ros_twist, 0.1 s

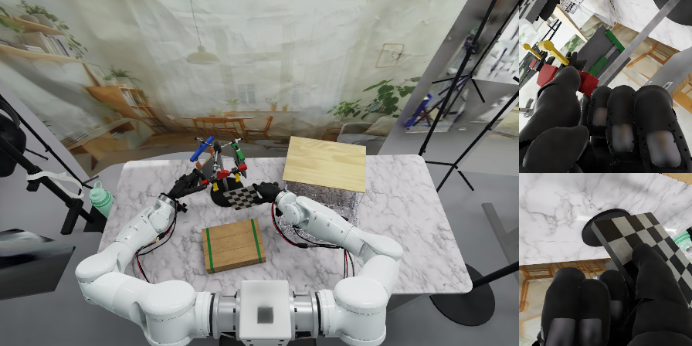R 501 43 180, -11 86 -50, -99 -9 7, 5, tips 11 -133 188, 20 -139 178, 11 -119 114, 15 -111 103, 21 -115 96. L 537 239 257, 12 -97 -19, 99 12 4, 14, tips -22 143 198, -15 154 196, -11 118 119, -7 115 105, 2 117 92. Camera -119 -7 1290, 56 2 -83, -1 -100 -3

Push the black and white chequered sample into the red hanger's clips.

right_twist: {linear: {x: 0.074, y: 0.051, z: -0.036}, angular: {x: -0.25, y: -0.01, z: 0.16}}
right_gripper: {position: 0.000}
right_thumb: {thumb_x: 0.000, thumb_y: 0.000, thumb_z: 0.000}
right_index: {index_x: 0.000, index_y: 0.000, index_z: 0.000}
right_middle: {middle_x: 0.000, middle_y: 0.000, middle_z: 0.000}
right_ring: {ring_x: 0.000, ring_y: 0.000, ring_z: 0.000}
right_little: {little_x: 0.000, little_y: 0.000, little_z: 0.000}
left_twist: {linear: {x: 0.000, y: 0.000, z: 0.000}, angular: {x: 0.00, y: 0.00, z: 0.00}}
left_gripper: {position: 0.000}
left_thumb: {thumb_x: 0.000, thumb_y: 0.000, thumb_z: 0.000}
left_index: {index_x: 0.000, index_y: 0.000, index_z: 0.000}
left_middle: {middle_x: 0.000, middle_y: 0.000, middle_z: 0.000}
left_ring: {ring_x: 0.000, ring_y: 0.000, ring_z: 0.000}
left_little: {little_x: 0.000, little_y: 0.000, little_z: 0.000}
